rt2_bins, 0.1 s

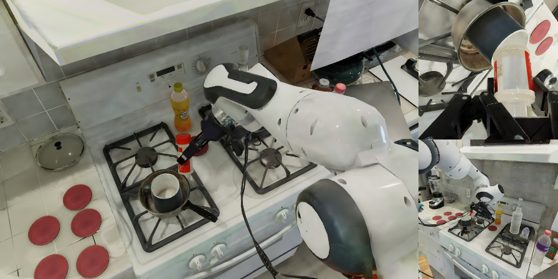R 527 235 193, -14 68 -72, -73 42 54, 45. Camera -4 260 959, 60 -11 -79, -18 -98 0

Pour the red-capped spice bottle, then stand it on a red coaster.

0 121 135 129 127 142 124 242
